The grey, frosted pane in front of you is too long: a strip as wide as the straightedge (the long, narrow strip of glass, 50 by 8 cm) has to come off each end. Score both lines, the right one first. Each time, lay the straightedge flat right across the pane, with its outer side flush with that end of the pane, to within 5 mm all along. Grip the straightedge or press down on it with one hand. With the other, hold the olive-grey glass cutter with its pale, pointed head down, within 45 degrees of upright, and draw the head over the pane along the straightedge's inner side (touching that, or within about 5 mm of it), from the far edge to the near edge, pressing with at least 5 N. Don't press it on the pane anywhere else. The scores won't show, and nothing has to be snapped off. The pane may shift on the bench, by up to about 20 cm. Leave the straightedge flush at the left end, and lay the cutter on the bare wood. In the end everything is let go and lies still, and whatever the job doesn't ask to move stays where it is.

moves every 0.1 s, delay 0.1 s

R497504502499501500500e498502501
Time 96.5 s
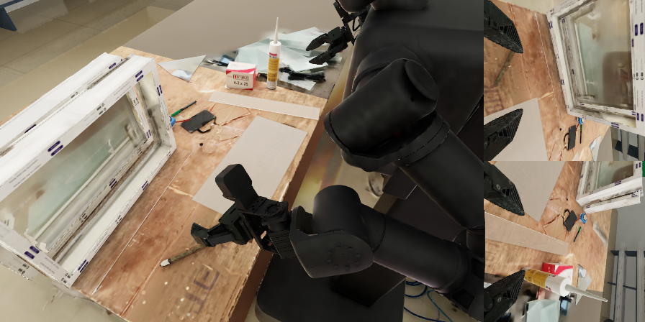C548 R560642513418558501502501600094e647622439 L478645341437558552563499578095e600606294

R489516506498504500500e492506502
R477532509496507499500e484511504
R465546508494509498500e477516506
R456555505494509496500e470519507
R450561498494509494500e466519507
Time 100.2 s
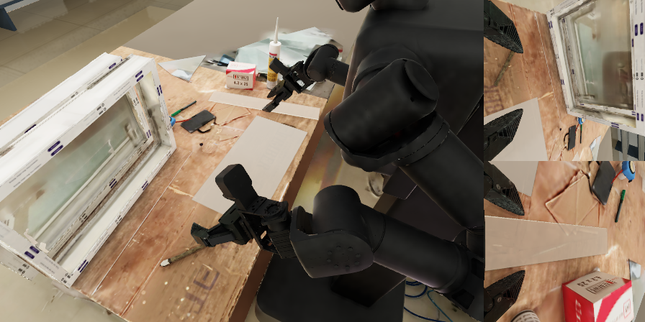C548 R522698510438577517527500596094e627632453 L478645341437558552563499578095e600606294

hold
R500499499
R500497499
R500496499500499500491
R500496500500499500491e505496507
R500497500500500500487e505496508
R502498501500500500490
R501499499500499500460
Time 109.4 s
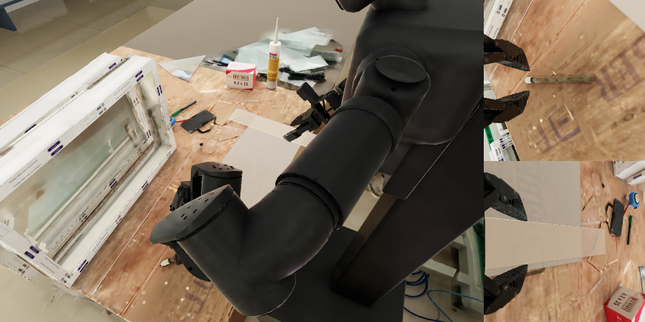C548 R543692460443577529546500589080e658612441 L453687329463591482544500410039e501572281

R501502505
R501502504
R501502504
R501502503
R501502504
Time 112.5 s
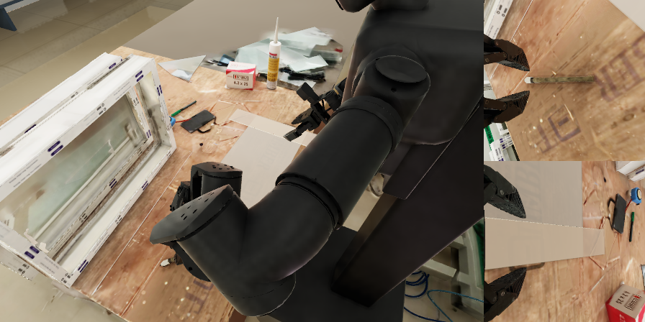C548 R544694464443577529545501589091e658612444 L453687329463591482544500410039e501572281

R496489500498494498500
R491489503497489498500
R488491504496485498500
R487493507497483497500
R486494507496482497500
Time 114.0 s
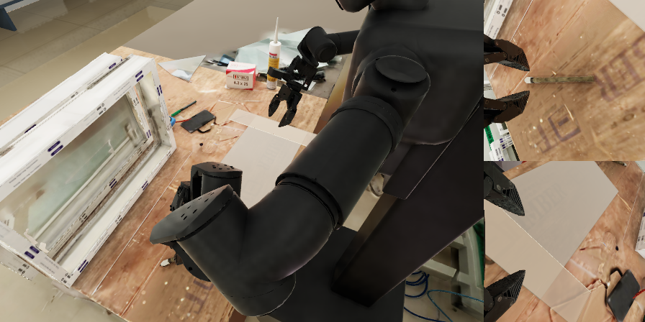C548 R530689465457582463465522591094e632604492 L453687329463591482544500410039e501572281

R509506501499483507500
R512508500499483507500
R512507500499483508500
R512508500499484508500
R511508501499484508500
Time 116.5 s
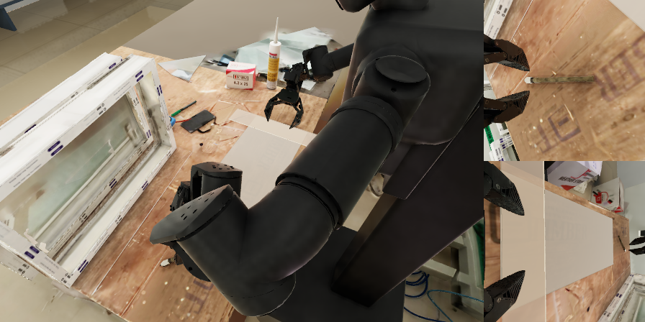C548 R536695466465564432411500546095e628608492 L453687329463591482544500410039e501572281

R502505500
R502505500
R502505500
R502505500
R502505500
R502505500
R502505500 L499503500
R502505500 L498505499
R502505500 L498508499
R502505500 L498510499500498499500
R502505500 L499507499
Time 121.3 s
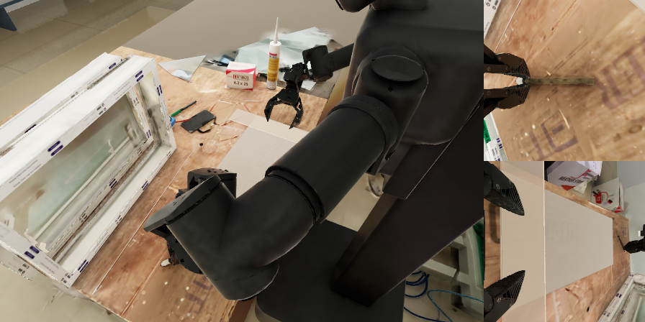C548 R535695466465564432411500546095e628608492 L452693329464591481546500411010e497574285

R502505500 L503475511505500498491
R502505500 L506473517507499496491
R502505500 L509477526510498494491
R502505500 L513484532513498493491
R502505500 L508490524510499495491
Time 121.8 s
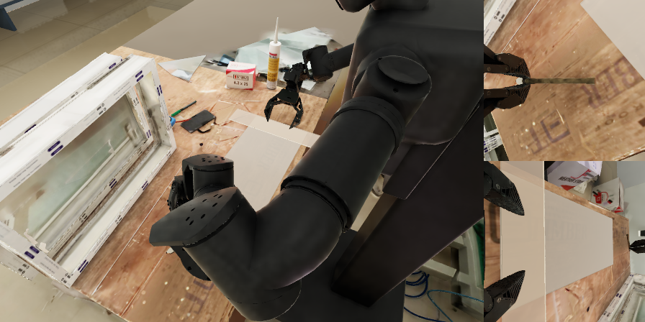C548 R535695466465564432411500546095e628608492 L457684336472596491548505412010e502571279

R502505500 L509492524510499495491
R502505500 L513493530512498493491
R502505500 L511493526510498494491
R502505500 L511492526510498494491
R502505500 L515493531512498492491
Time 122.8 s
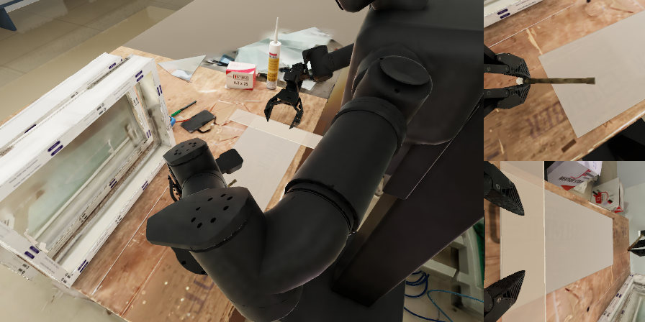C548 R535695466465564432411500546095e628608492 L472678364497596529558525422010e503570279

R502505500 L515495529512498492491
R502505500 L513496524510499493491
R502505500 L512496524509499493491
R502505500 L515495529511498492491
R502505500 L513496525510499493491
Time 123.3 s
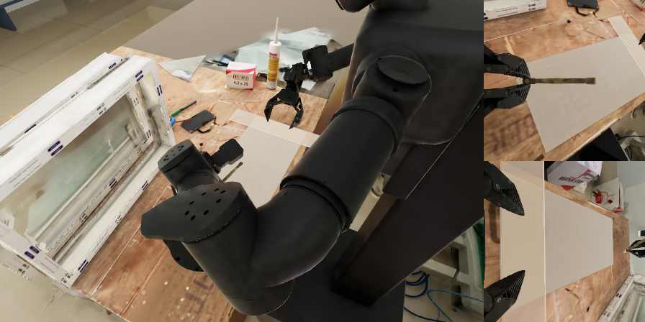C548 R535695466465564432411500546095e628608492 L480676379509588548564531430010e500570281

R502505500 L513497524510499493491
R502505500 L514496529511498492491
R502505500 L514497525509498493491
R502505500 L512500525507499495491
R502505500 L513501530508499495491
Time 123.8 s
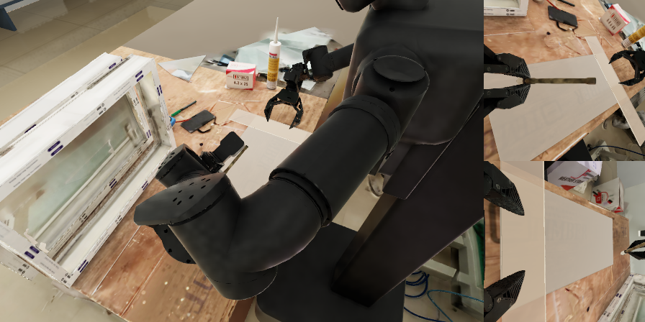C548 R535695466465564432411500546095e628608492 L486674391517578561570534437010e496572286

R502505500 L513500530508499495491
R502505500 L512503529506499495491
R502505500 L511504533505500496491
R502505500 L512504535505500496491
R502505500 L511504535505500496491
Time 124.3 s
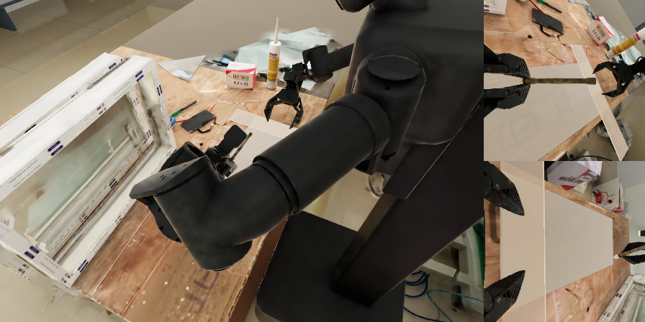C548 R535695466465564432411500546095e628608492 L491675407521568570574536443010e490576295

R502505500 L511505535505500497491
R502505500 L511505535505499497491
R502505500 L511505535505499496491
R502505500 L511504535505500496491
R502505500 L511504536505500497491
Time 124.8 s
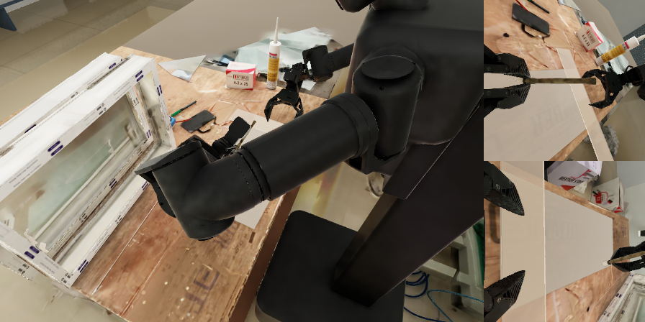C548 R535695466465564432411500546095e628608492 L497677426525560576577536447010e485584310

R502505500 L511504536505499497491
R502505500 L511505536505499496491
R502505500 L510505536505499496491
R502505500 L510505535505499497491
R502505500 L511504536505499497491
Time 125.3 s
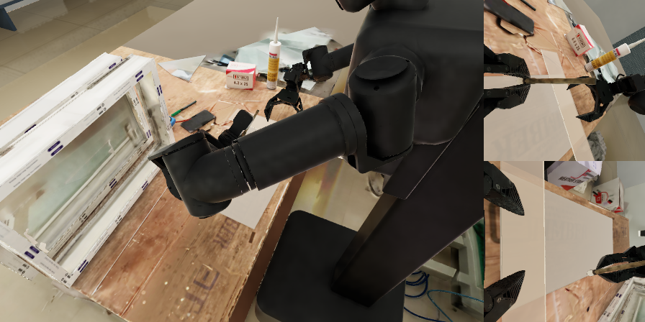C548 R535695466465564432411500546095e628608492 L502679443526552581580536451010e484592322

R502505500 L511504536505499496491
R502505500 L509504533505500496491
R502505500 L507504527504500497491
R502505500 L505503522503499498491
R502505500 L505502518502499499491
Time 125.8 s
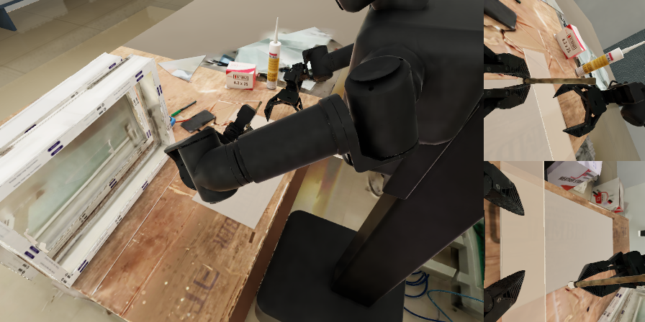C548 R535695466465564432411500546095e628608492 L506681458528545585582535454010e487601335

R502505500 L504501514502499499491
R502505500 L502500511
R502505500 L501500509502500499491
R502505500 L501500509
R502505500 L501501507
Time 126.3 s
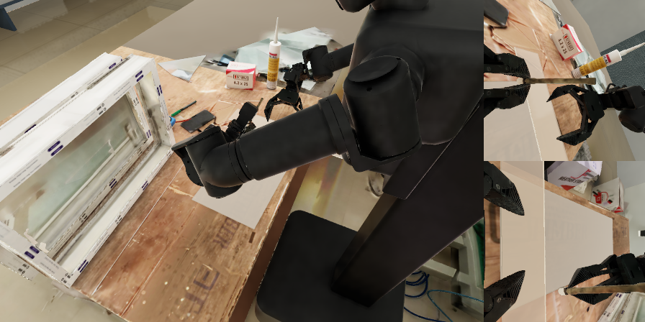C548 R535695466465564432411500546095e628608492 L508682465528542586583535456010e489604340

R502505500 L502499506501500499491
R502505500 L501499506
R502505500 L501500505
R502505500 L501500506501499499491
R502505500 L500499504
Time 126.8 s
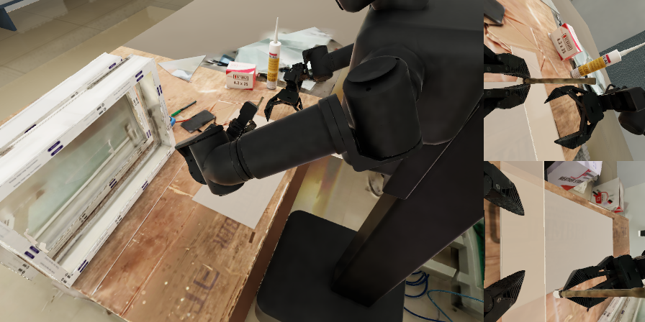C548 R535695466465564432411500546095e628608492 L509683467529541587583534456010e490605342

R502505500
R502505500
R502505500
R502505500
R502505500
R502505500
R502505500
R502505500
R502505500 L500502500
R502505500 L501504500
R502505500 L502507499
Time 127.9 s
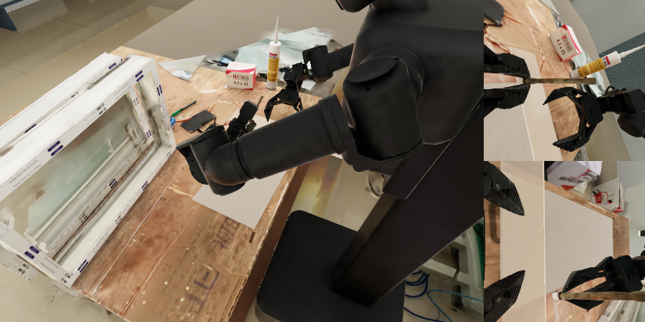C548 R535695466465564432411500546095e628608492 L509683468528540587584534457010e490606343

R502505500 L503508499
R502505500 L502507499
R502505500 L502506500
R502505500 L502506500
R502505500 L503506499
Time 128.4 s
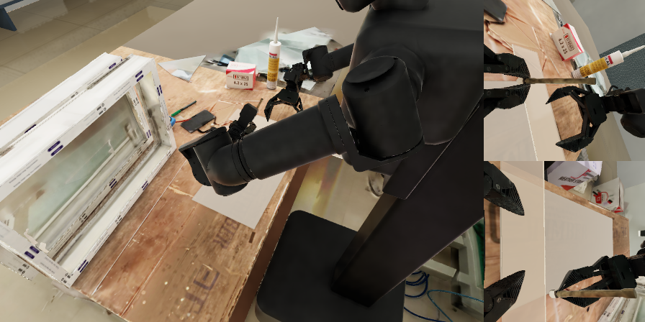C548 R535695466465564432411500546095e628608492 L509686468528540587584534458010e491608343

R502505500 L502505499
R502505500 L502504499
R502505500 L502504499
R502505500 L502503499
R502505500 L502503499
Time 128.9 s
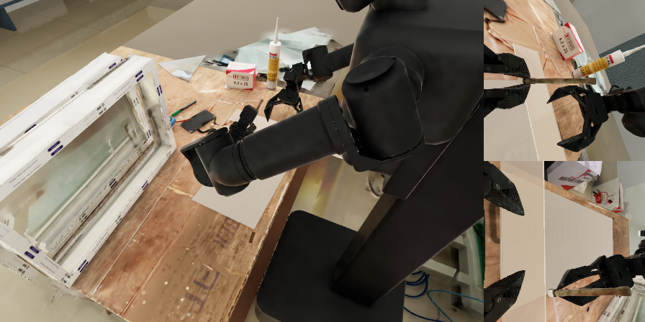C548 R535695466465564432411500546095e628608492 L509686468528539588584534458010e492609344

R502505500 L502503499
R502505500 L502503499
R502505500 L501503499
R502505500 L501503498
R502505500 L501503498
R502505500 L500503499
R502505500 L500503499
R502505500 L499504499
R502505500 L499505498
R502505500 L499507497
R502505500 L500509496
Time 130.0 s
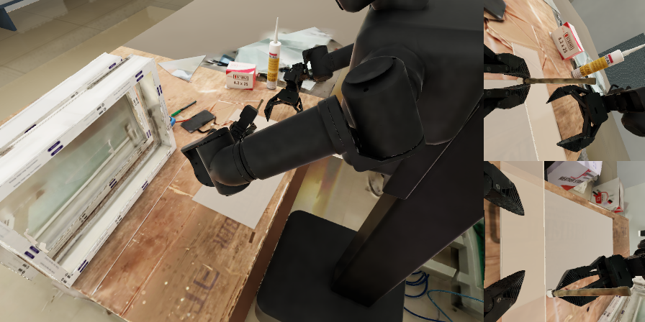C548 R535695466465564432411500546095e628608492 L509686469529539588584534458010e493609344

R502505500 L502510494
R502505500 L504510492
R502505500 L507511490
R502505500 L510511488
R502505500 L512511487
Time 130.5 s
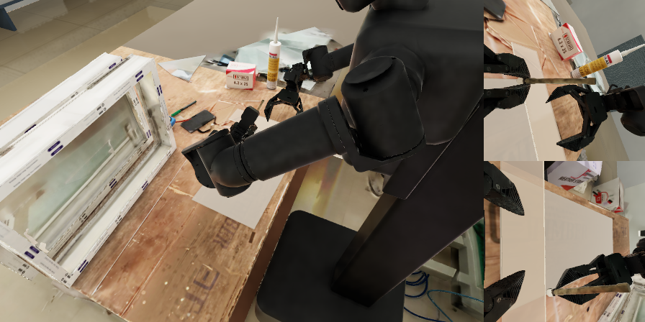C548 R535695466465564432411500546095e628608492 L510686468528538588584535459010e493610344

R502505500 L514511487
R502505500 L514511487
R502505500 L514511487
R502505500 L513511487
R502505500 L513511487
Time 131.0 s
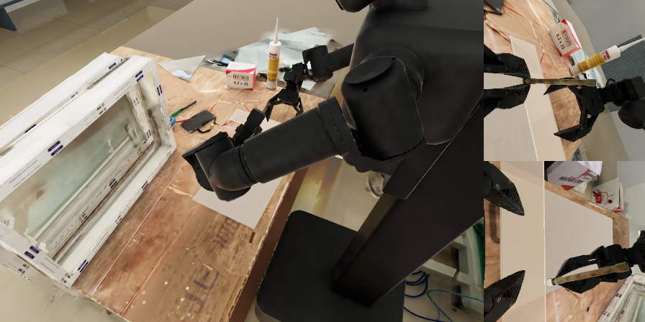C548 R535695466465564432411500546095e628608492 L515686466528538588584535459010e492609341

R502505500 L513511487
R502505500 L514511487
R502505500 L514511487
R502505500 L514511487
R502505500 L514511487
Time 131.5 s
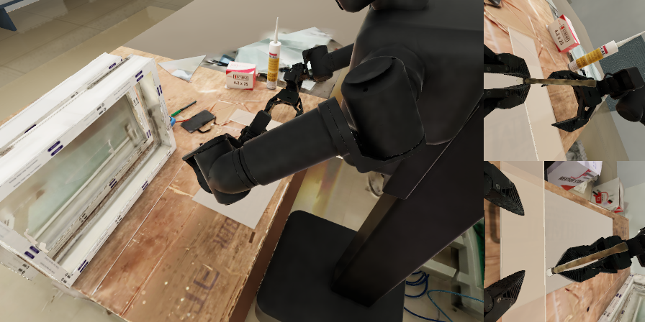C548 R535695466465564432411500546095e628608492 L520686463528537588584535459010e492609339

R502505500 L514511487
R502505500 L514511487
R502505500 L514511487
R502505500 L513511486
R502505500 L513511486
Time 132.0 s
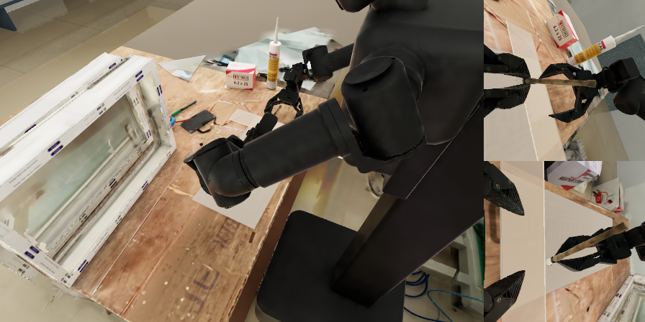C548 R535695466465564432411500546095e628608492 L525686461528537588584535459010e492609337

R502505500 L513511487
R502505500 L514510487
R502505500 L514511487
R502505500 L513511487
R502505500 L513511487
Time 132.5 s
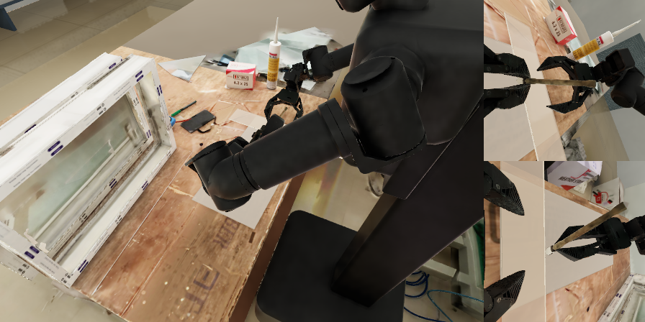C548 R535695466465564432411500546095e628608492 L530686458528537588584535459010e492610335

R502505500 L513510486
R502505500 L514511486
R502505500 L513511487
R502505500 L513510487
R502505500 L513510487
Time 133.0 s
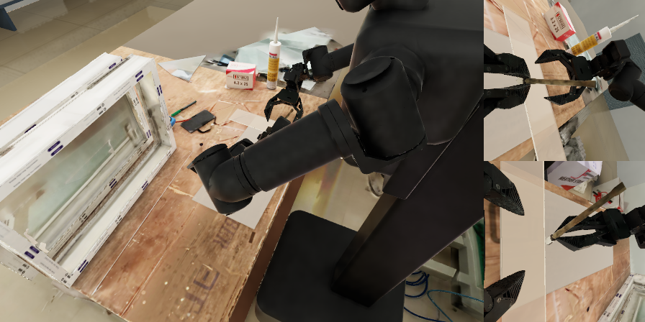C548 R535695466465564432411500546095e628608492 L535686455528537588584535459010e493610333

R502505500 L513510487
R502505500 L513510487
R502505500 L513511486
R502505500 L513510487
R502505500 L513510487
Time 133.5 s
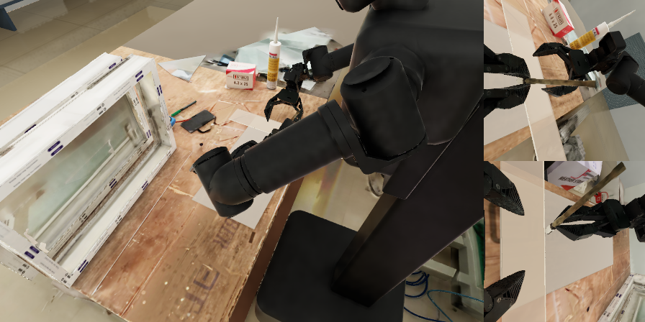C548 R535695466465564432411500546095e628608492 L540686453528537588584535459010e493611332

R502505500 L513510487
R502505500 L513511486
R502505500 L513510486
R502505500 L513510487
R502505500 L512510487
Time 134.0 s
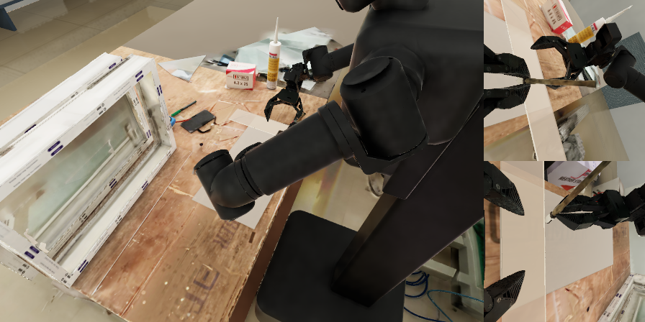C548 R535695466465564432411500546095e628608492 L545686451528537588584535458010e494611331

R502505500 L512510487
R502505500 L513510487
R502505500 L512510487
R502505500 L513510486
R502505500 L513510486
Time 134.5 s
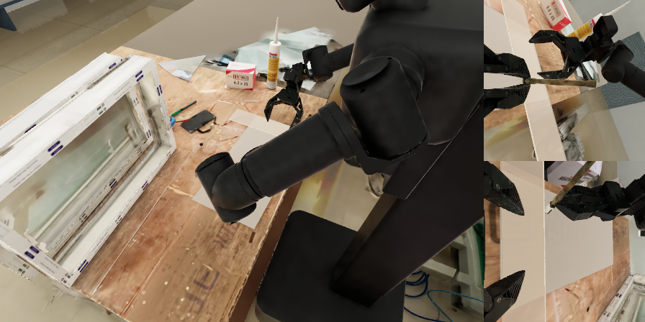C548 R535695466465564432411500546095e628608492 L549686448528537588584535459010e494612330

R502505500 L512510487
R502505500 L512510487
R502505500 L512510487
R502505500 L512510487
R502505500 L511510487
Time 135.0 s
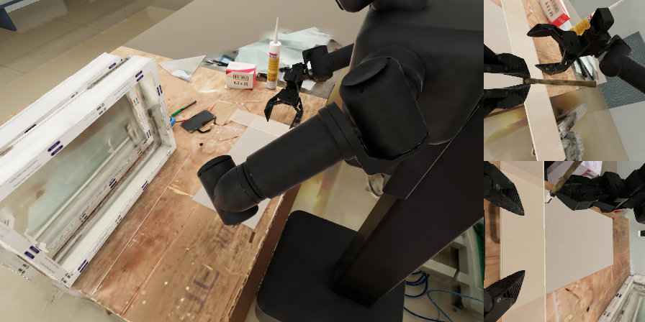C548 R535695466465564432411500546095e628608492 L555686445528537588584535459010e495613329

R502505500 L509510489
R502505500 L508510490
R502505500 L507510490
R502505500 L508510489
R502505500 L508510489497501500491
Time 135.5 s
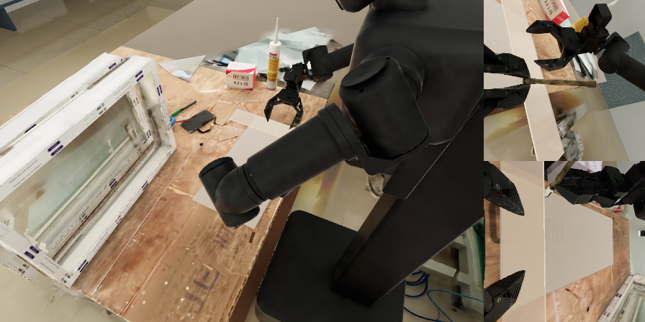C548 R535695466465564432411500546095e628608492 L557686444528537589584535459010e496614328

R502505500 L507510489
R502505500 L507510490
R502505500 L505510491
R502505500 L503510492
R502505500 L503510492
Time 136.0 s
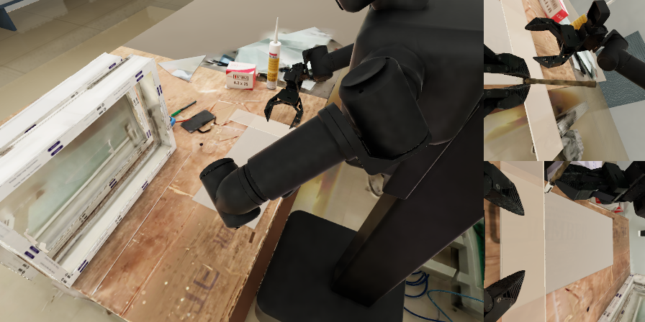C548 R535695466465564432411500546095e628608492 L559686443528537588584535458010e496614328

R502505500 L503510492
R502505500 L503510492
R502505500 L503510492
R502505500 L503510492
R502505500 L503510492
R502502501 L502509493
R503499502 L502507495
R508496504 L501504495
R511494506 L498501496
R509496504 L496500497
R509499504 L494496499
R511499504 L494493499
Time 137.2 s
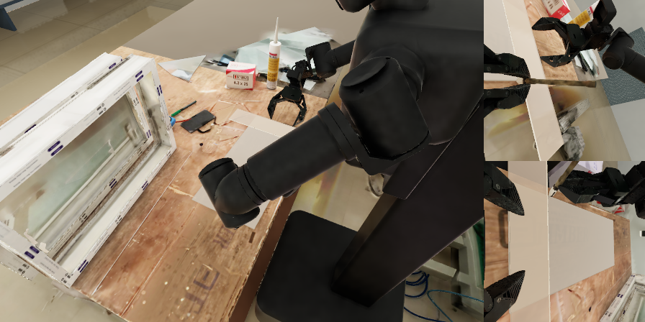C548 R540694468465565432411500546095e630604493 L560686442529540587583534456010e496613327

R514500506 L495490499
R513501505 L496489500
R512503505 L495487499
R512503505 L492486497
R512504505 L491484497
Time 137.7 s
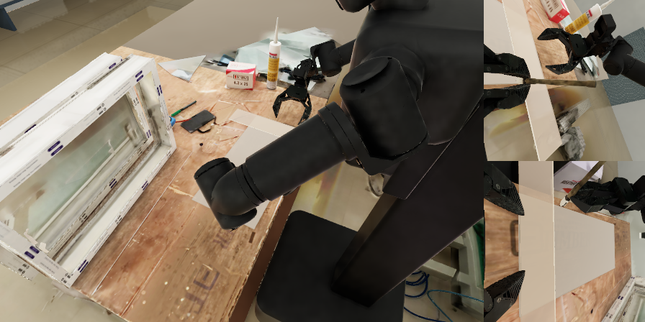C548 R546694471465565432411500546095e633602494 L558682440529540587583534457010e494610325

R507504502 L489488496
R503504500 L487491495
R500503499 L485493493
R500503498 L486493494
R499502496 L486494495
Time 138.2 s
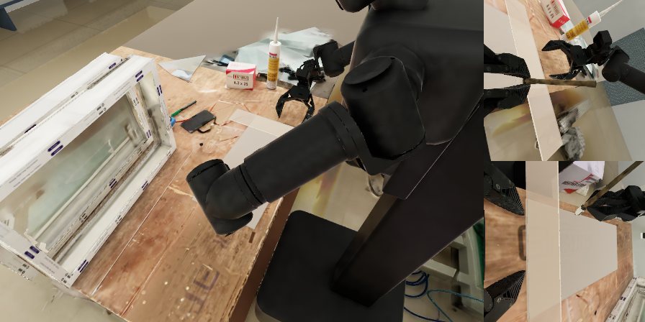C548 R548695471465565432411500546095e633601494 L553680437529541587584534457010e492607321

R497502494 L486494495
R496502493 L485495494
R496501493 L486496495
R496501494 L487496495
R496501492 L487496496
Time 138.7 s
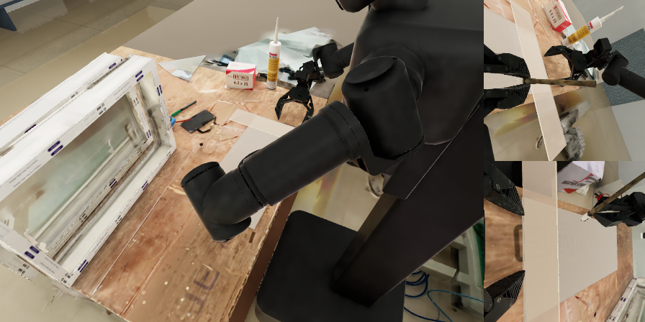C548 R547696470465565432411500546095e633602493 L548679434529540587584534456010e491603316

R495501491 L488497496
R496500490 L489497497
R496500491 L490497497
R497501491 L490496498
R497502492 L491497498
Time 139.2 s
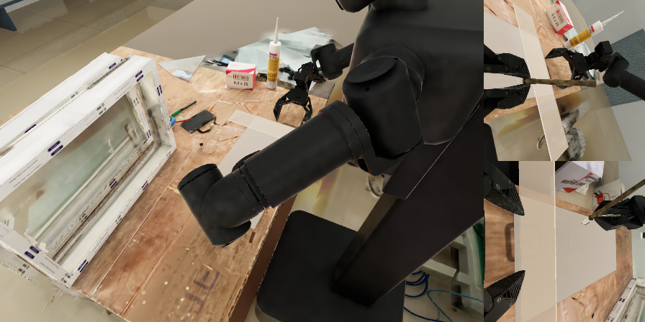C548 R545696466465565433411500546095e633603493 L543678431529541587584534456010e491601313

R498502492 L492497499
R498501493 L493497499
R498501494 L494496500
R499501494 L494497500
R499501493 L495497500
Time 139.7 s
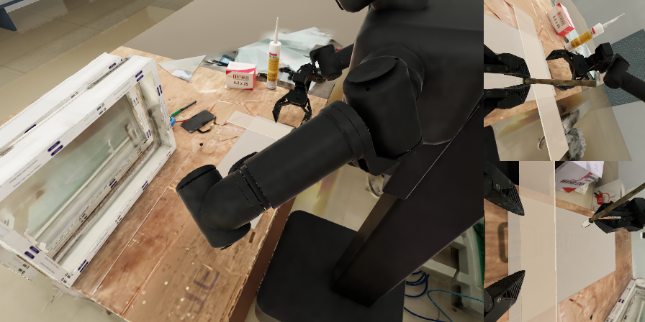C548 R544696465465565433411500546095e633603493 L541678430529541587584534457010e491600312

R498501493 L495497500
R499502494 L495496500
R499502494 L495496500
R499502494 L495497500
R498501493 L495497499
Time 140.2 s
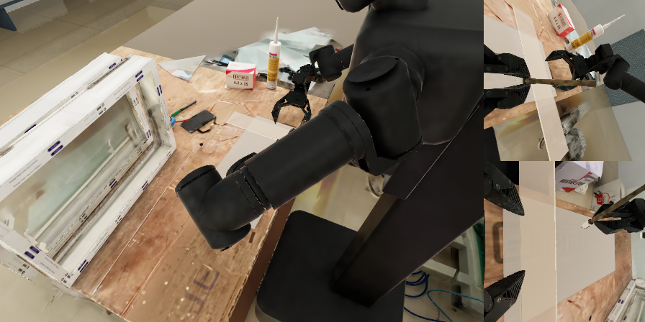C548 R543696463465565433411500546095e633603492 L540678429529541587584534457010e491599311

R498501493 L494497499
R498501494 L494497500
R498502494 L495497500
R498502494 L495496500
R499501495 L496497501
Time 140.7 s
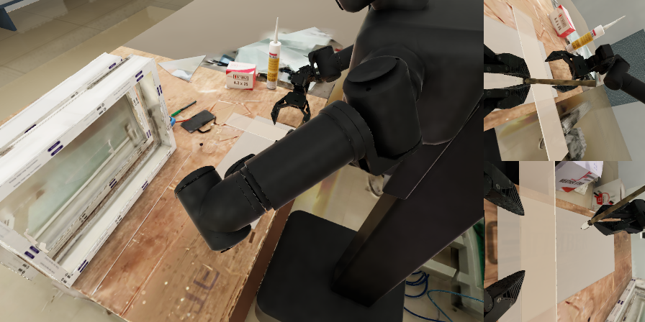C548 R542696461465565432411500546095e633604492 L538678428529541587584534456010e491599310

R500501497 L497497502
R500501497 L498496502
R500501498 L498496502
R500501498 L498496502
R501501498 L499497501
L499498501
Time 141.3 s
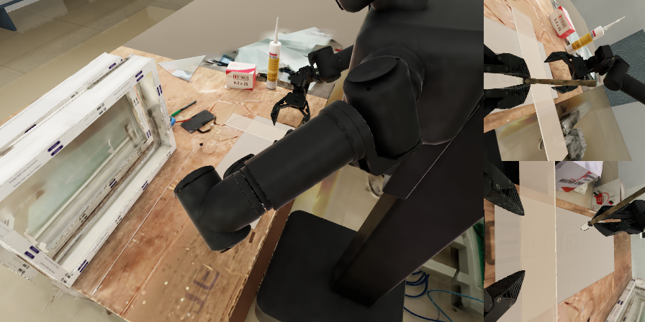C548 R542696460465565432411500546095e633604492 L538678428529540587583534457010e490599310

hold
hold
R498501494 L497499498
R495501489 L494500496
R493500486 L493501495
R492500487 L492502495
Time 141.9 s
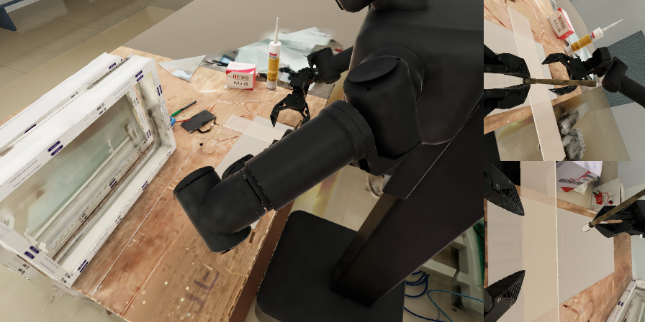C548 R541697457465565433412501547095e633605491 L536677428529540587584534457010e491598309

R492500487 L492502494
R492500486 L491502493
R493500486 L491502493
R495500491 L494502496
R495500491 L492502495
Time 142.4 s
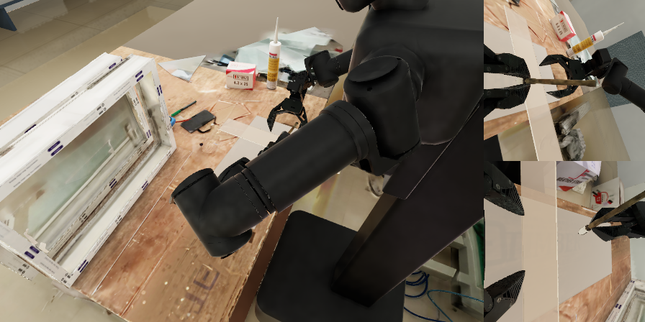C548 R537697451465565432411500547095e632608490 L533677425529540587584534457010e491596306

R494500489 L490502492
R492500486 L487503491
R493500486 L488503491
R493500487 L488502491
R493500487 L487503490
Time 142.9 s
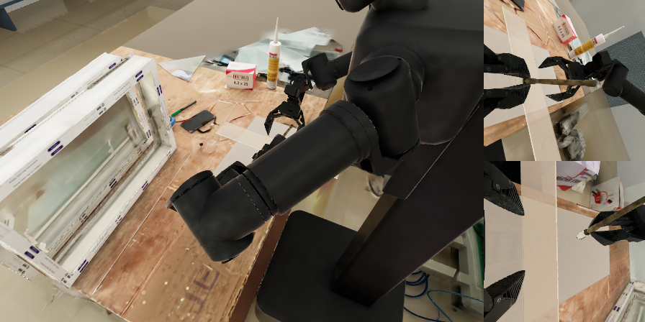C548 R534697445465565432411500547095e631610488 L528677422529539587584534457010e491595304

R493500487 L486502490
R493500487 L486502490
R495500492 L490502494
R495500492 L491503494
R494500491 L490502492
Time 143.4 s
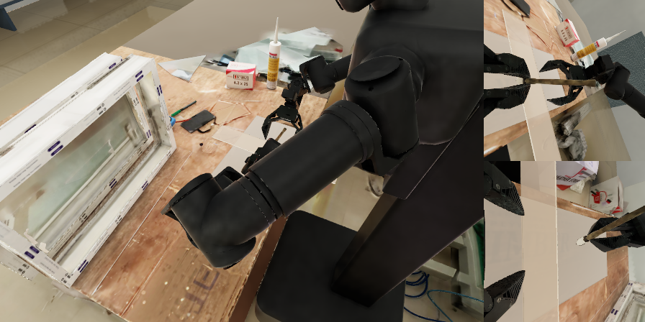C548 R532697440465565432411500546095e630612486 L523677419529539587584534457010e492593301

R493500488 L486503490
R493500487 L486502490
R495500491 L490502493
R495500491 L490502493
R494500490 L489502492
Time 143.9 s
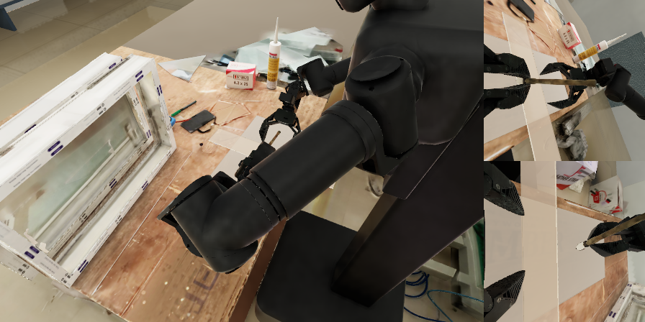C548 R529697435465565432411500546095e628615485 L518677415529539587583534457010e492591299

R493500488 L485503490
R494500488 L486502490
R495500492 L490502493
R495500491e498507492 L490502493
R494500490 L488502492
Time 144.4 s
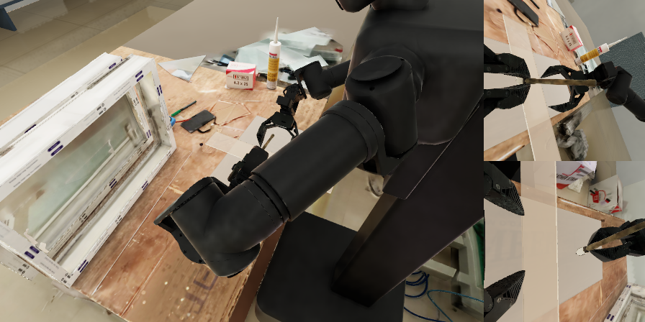C548 R526697429465565433411500546095e627618482 L513677411529539587583534457010e493590297

R493500488 L485502490
R494500488 L485502491
R496500491 L489502494
R495500491 L489502493
R494500490 L488501492
